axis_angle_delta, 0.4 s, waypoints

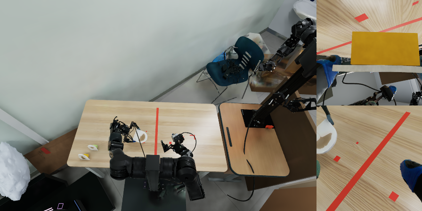R 270 -88 180, 71 59 -38, 58 -80 -15, 93. L 320 139 83, -5 -73 -69, 93 -29 24, 88. Camera -179 -13 1290, 54 0 -84, 3 -100 2

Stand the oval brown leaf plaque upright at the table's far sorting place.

right position: 2.0 -0.9 -0.8; rotation: 0.90 0.42 -0.07 25.9; gripper: 7.7
left position: 2.4 -10.0 3.2; rotation: -0.90 -0.15 0.40 25.2; gripper: 4.7
